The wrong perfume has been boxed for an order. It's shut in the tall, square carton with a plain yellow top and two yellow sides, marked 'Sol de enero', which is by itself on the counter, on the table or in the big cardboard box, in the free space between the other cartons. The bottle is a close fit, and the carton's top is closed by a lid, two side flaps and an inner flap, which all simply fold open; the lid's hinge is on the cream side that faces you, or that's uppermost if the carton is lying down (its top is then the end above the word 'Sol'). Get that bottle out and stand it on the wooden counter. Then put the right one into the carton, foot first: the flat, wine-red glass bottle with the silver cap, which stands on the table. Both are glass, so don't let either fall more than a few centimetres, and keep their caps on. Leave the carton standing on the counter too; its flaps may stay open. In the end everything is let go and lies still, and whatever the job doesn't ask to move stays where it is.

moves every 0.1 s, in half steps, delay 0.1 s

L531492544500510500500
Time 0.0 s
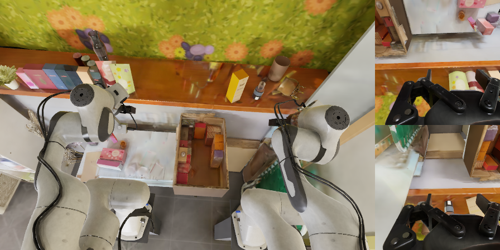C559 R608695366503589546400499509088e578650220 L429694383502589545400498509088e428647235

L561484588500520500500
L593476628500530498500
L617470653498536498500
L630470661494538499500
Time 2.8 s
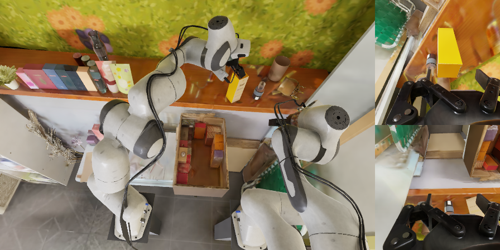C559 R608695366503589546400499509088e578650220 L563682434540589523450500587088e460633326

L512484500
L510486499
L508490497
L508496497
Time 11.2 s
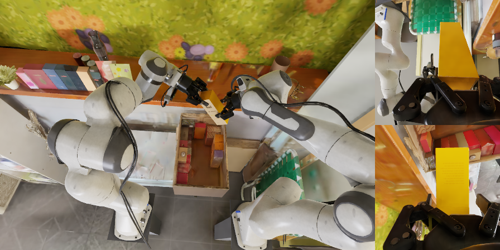C559 R538706392445582517469499405088e613627271 L531689396584544469533502594061e439623307

R495520507 L505502505
R500508502504502501460 L505502503
R502504500505502503460 L505502503
R500504500505502503460 L505500503
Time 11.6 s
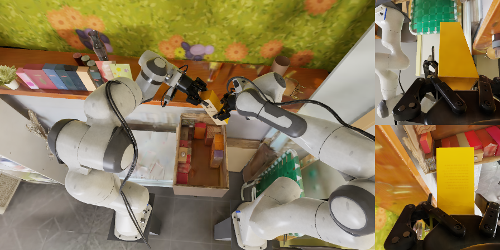C559 R537708393446582517469499405079e612626274 L531690396584544469533502594061e439623307

R500504498504502501460 L505498503
R498504498504502501460 L505498503
R497504494504502501460 L505498503
R497504494504502501460 L505498503
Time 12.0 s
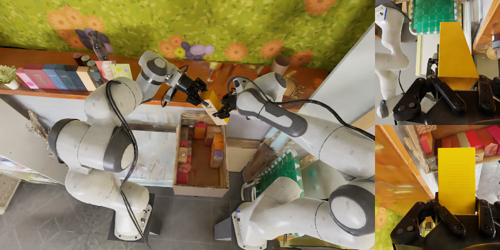C559 R538708394445582517469499405061e612626274 L531690396584544469533502594061e439623308

R497504494504502501460 L505498503
R497504494 L505498503
R497504494 L502498502
R495504493
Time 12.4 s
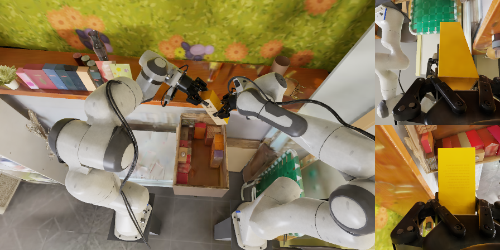C559 R538708394445582518468499405061e612626274 L531690396584544469533502594061e439623308

R495504491
R495504491
R495502491
R495502491
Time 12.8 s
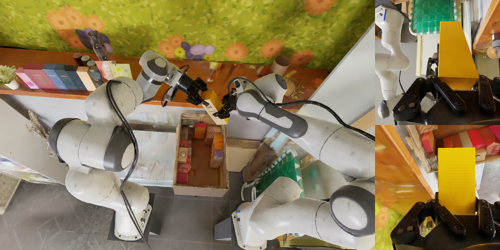C559 R538708394445582519468500405061e612626273 L531690396584544469534501594061e440623308

R495502491
R495502491
R495502491
R495502491 L500498500498500500527
R495502491 L500498500498500500527
R495502491 L500498500498500500527
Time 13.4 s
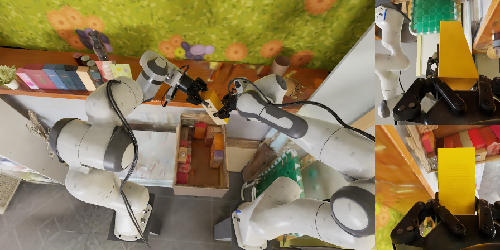C559 R538708394445581519467501405061e613627273 L531690396584544469534502594064e440623308

R497498494 L498502500500500500520
R502492502 L496508499500500500512
R505486507 L493512497
R505486509 L493514497
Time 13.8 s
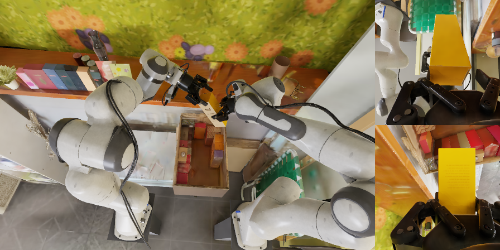C559 R537710392445582518468500405061e613627273 L532688397584544469533502594088e440623308

R505486509 L493514497
R505486509 L493514497
R505486509 L493514497
R505486509 L493514497
R505486509 L493514497
R505486509 L493514497
R505486509 L493514497
R505488509 L493514497
R505494507 L495510495
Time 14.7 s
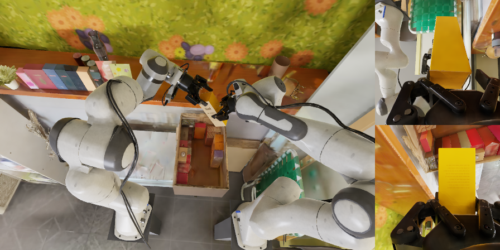C559 R537709392445581519468501405061e613627272 L532689397584544469533503594088e440623308

R507502505 L495506495
R507508503 L497500494
R507508503 L497498496
R507508503 L497498496
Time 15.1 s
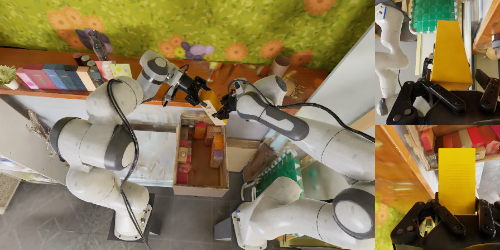C559 R537707393444581520468501405061e614627272 L531690397584544469533503594088e440623309

R507508503 L497498496
R507508503 L497498496
R507508503 L497498496
R504508501 L497498496
R504508501 L497498496
R502508502 L497498496
R503508504 L497498496
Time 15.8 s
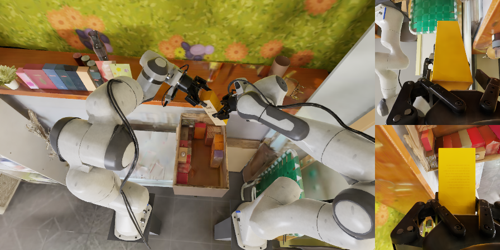C559 R537707393444581520468501405061e614627272 L531690397584544469534502594088e439623308

R503508504 L458476506504498501500
R503508504 L417454516
R501514504504502483490 L397462513492488503500
R498522502508502471490 L391480504476480503500
R492524503513504462490 L416510490462474505500
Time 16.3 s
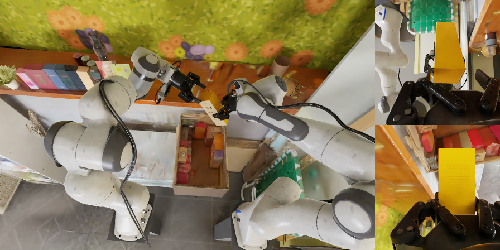C559 R538708393447582520468503405061e613627272 L522685400586543473529502596088e438623306

R486526502516506457490 L440532476454472505500
R484526504518506457490 L460540471450472503500
R486528502518508459490 L468538472449472499500
R486526502520506459490 L468532476449470497500
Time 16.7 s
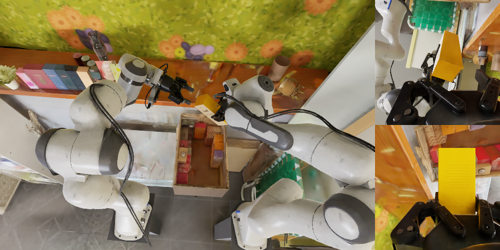C559 R537710392466590526469515406061e606625270 L511690398588540477516521596088e435622302

R488524502521506461490 L467530479449468497500
R486520500521506461490 L465528481447468496500
R484518500521506463490 L465526481447468494500
R480516499519504463490 L467526481447470494500
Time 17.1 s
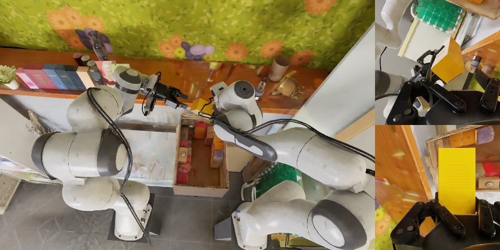C559 R535712392487593535472530409061e598624268 L505696396592534481503543590088e434622300

R479516497517504463490 L467526481446472492500
R479514497517504463490 L467524483446472490500
R477508497517504463490 L467522483446474488500
R474504500517504463490 L467522483445476486500
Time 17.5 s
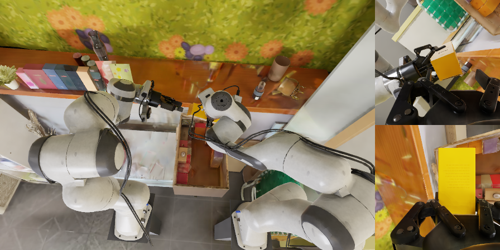C559 R533714390505590543477543413061e591623267 L500703393595528487492564577088e433622299

R472502500515504463490 L467520483445476484500
R476502503510502474490 L478510489460484488500
R483502507506502485490 L489500495473490492500
R491502509501500494490 L500492502485496494500
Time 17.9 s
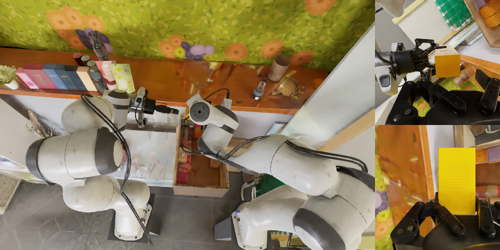C559 R529715389521585549483552417061e586623268 L495707390598520492488579560088e432622299

R497502510 L505486505489498495500
R497500508 L505486505491500495500
R495502505 L505486505493500495500
R494502503 L505488505493500495500
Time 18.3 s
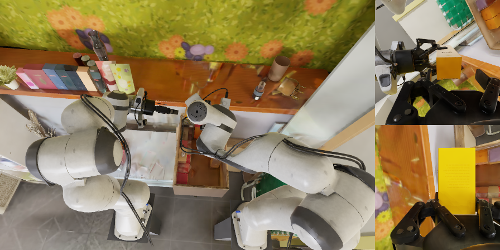C559 R529715390522584549483553417061e585623269 L495708390598520492488581558088e432622299

R494502503 L505488505493500497500
R494502503 L505488505493500497500
R494502503 L505488505493500497500
R494502503 L505488505493500497500
R494502501 L505488505493500497500
R494502501 L503490506
L503492506
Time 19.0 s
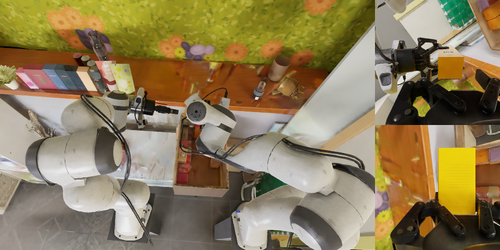C559 R529715390522584549484553417061e585623270 L495707390598519492489582556088e432622299

L501494506
L501496506
L501496508
L501496506
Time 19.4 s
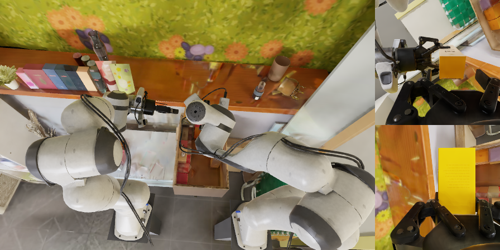C559 R528715390522584549484553417061e585623270 L495706390598518492489583555088e432622299

L501498506
L501498506
L501498506
L501498506
L501500504
L501500504
L501500504
L501500504
L501500504
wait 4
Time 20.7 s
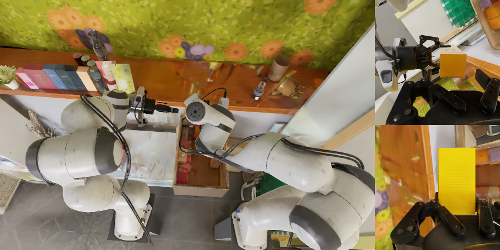C559 R529715390522584549484553417061e585623270 L495706391598518492489583555088e432622300

hold
hold
hold
hold
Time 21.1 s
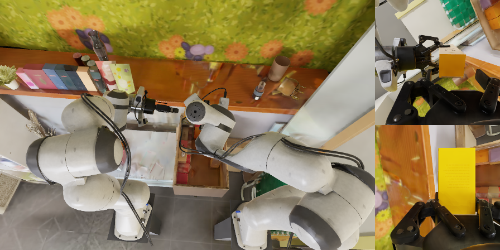C559 R529715390522584549485553417061e585623270 L495706391598518492489583555088e432622300

hold
L520502501501502494500
L539504504499506490500
L558508508498510486500
L568514510500512486500
L573518514500512484500
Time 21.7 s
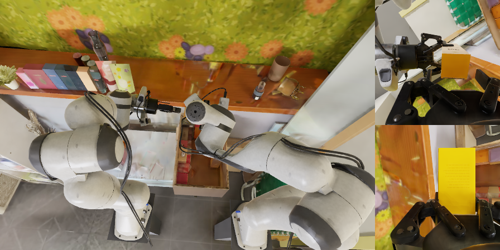C559 R529715390522584549485553417061e585623270 L500705391599513489495584553088e433622304

L571518516500512484500
L567518517502512486500
L561518517502512486500
L541518516503508490500
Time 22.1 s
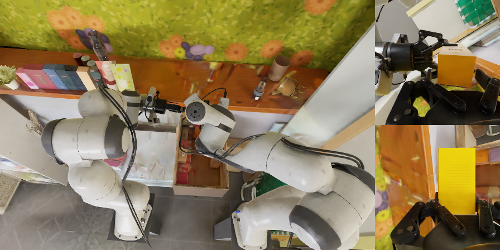C559 R529715390522584549485553417061e585623270 L509707392599505484504585552088e435624313

L525518517503504493500
L504516516
L492510513
L482510513
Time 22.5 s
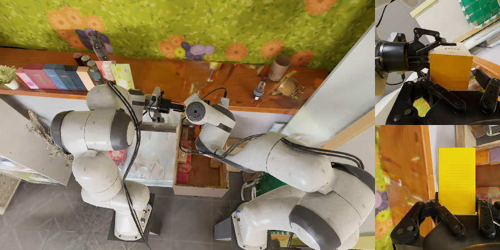C559 R529715390523584549484553417061e585623270 L513709394598501480509585551088e437626320

L472508514
L458508516
L448510516
L439510515
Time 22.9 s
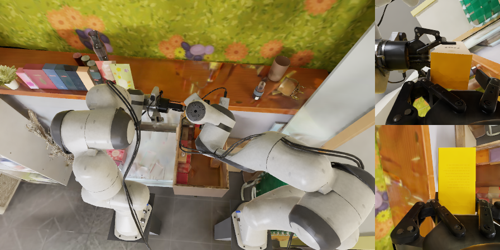C559 R529715391523584549484553417061e585623270 L510708395598500481510585551088e436626321

L435510513
L442502516
L453496521
L476486532
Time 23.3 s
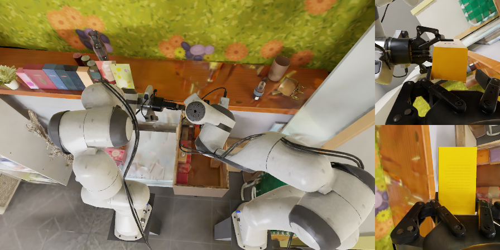C559 R528715390522584549485553417061e584623270 L503707398599500483509585552088e435627322

L498478539503504504500
L513504536501506504500
L525532533501506504500
L510552501
